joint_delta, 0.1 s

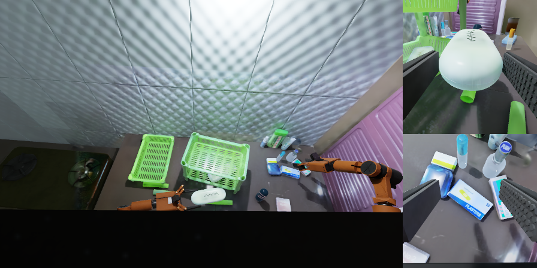R joints 100 -61 -77 -81 42 72 -36, 459 -505 140, 49 14 -86, 32 -95 3, 64. L joints -83 -75 144 -61 37 -42 -28, 290 11 113, 19 -97 -16, -98 -19 0, 66. Torso joints 197. Base. Camera 57 0 944, 59 0 -81, 1 -100 0

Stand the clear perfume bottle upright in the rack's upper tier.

R507501512532509475491499 L500500500500500500500493 B500500500
